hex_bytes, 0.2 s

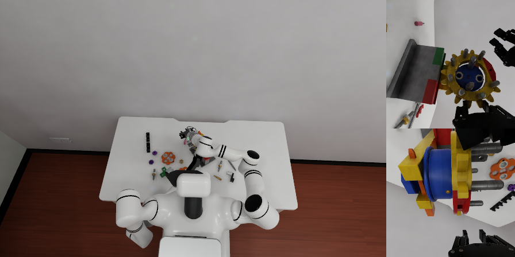R -70 1148 646, -33 71 62, -86 4 -51, 27. L 31 1189 519, 56 7 82, -11 -98 15, 35. Camera 1373, -1 87 50, 100 2 0

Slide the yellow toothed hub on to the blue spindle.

8008008008008008008E87E67FD828800800800FFF
